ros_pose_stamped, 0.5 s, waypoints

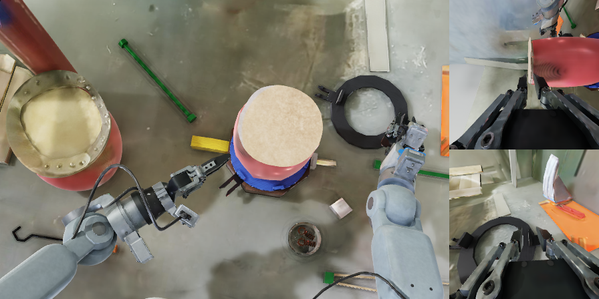R 568 -324 63, 85 -18 -50, -21 -98 0, 32. L 341 76 284, 67 -74 0, 0 0 -100, 15. Camera 133 39 1247, 23 4 -97, 18 -98 0
right_pose: {position: {x: 0.5682, y: -0.3242, z: 0.0631}, orientation: {x: 0.862, y: -0.090, z: 0.497, w: 0.052}}
right_gripper: {position: 0.0316}
left_pose: {position: {x: 0.3412, y: 0.0761, z: 0.2838}, orientation: {x: -0.254, y: 0.659, z: -0.661, w: 0.252}}
left_gripper: {position: 0.0145}

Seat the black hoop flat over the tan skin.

right_pose: {position: {x: 0.5670, y: -0.3266, z: 0.0346}, orientation: {x: 0.862, y: -0.090, z: 0.497, w: 0.052}}
right_gripper: {position: 0.0322}
left_pose: {position: {x: 0.3882, y: 0.1189, z: 0.2412}, orientation: {x: -0.313, y: 0.755, z: -0.528, w: 0.232}}
left_gripper: {position: 0.0289}
